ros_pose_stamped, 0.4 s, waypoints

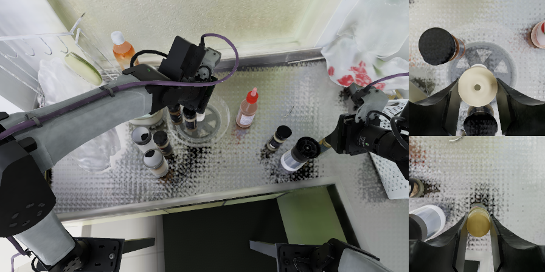R 313 -367 98, 68 18 -71, 25 -97 -1, 28. L 419 16 107, 57 -34 -75, -52 -85 -1, 44. Camera 65 -13 618, 42 1 -91, 3 -100 0
right_pose: {position: {x: 0.3130, y: -0.3673, z: 0.0980}, orientation: {x: -0.918, y: -0.112, z: -0.378, w: 0.052}}
right_gripper: {position: 0.0284}
left_pose: {position: {x: 0.4192, y: 0.0164, z: 0.1071}, orientation: {x: 0.899, y: -0.254, z: 0.345, w: 0.092}}
left_gripper: {position: 0.0444}

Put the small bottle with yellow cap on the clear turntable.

right_pose: {position: {x: 0.3202, y: -0.3670, z: 0.1088}, orientation: {x: -0.917, y: -0.106, z: -0.382, w: 0.045}}
right_gripper: {position: 0.0124}
left_pose: {position: {x: 0.4267, y: 0.0145, z: 0.1112}, orientation: {x: 0.890, y: -0.244, z: 0.374, w: 0.094}}
left_gripper: {position: 0.0593}
